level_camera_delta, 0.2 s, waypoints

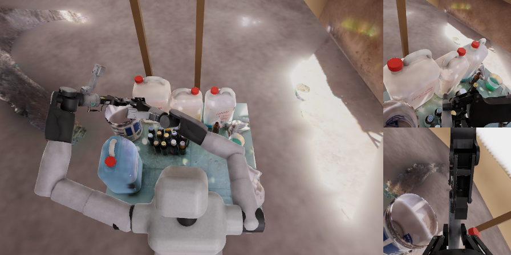R -290 878 725, -76 22 61, 28 -73 62, 19. L -325 840 702, 59 64 49, 76 -22 -62, 44. Camera 1310, 1 84 55, 100 -1 0

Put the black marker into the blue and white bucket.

R500500500500500500481 L500500500500500500456
